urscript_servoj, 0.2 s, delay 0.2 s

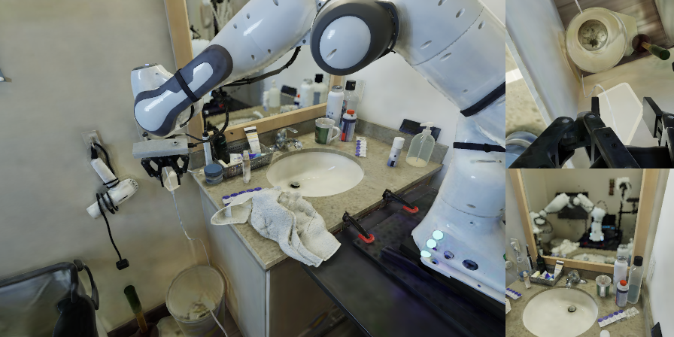R joints 46 53 -9 -72 7 126 55, 586 484 86, 3 1 -100, 34 94 2, 45. Camera -103 602 523, 73 -45 -52, -54 -84 -3
servoj([0.7995, 0.9185, -0.1549, -1.2550, 0.1302, 2.2030, 0.9602])
rq_move(123)

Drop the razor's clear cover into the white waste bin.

servoj([0.7888, 0.9566, -0.1415, -1.2156, 0.1365, 2.1699, 0.9586])
rq_move(180)
